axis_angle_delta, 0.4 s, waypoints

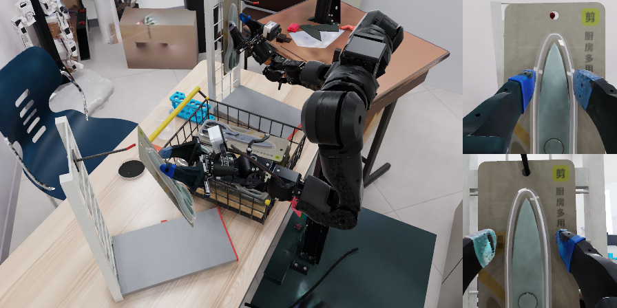R 432 -305 342, 77 -10 63, -12 -99 -1, 53. L 285 308 362, 73 59 35, 62 -78 1, 33. Camera -96 742 965, 32 -62 -72, -89 -46 0

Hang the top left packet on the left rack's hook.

right position: -3.5 1.2 -0.5; rotation: 0.00 0.96 0.27 1.7; gripper: 6.1
left position: 0.6 0.6 0.1; rotation: 0.65 -0.73 0.21 0.5; gripper: 1.4
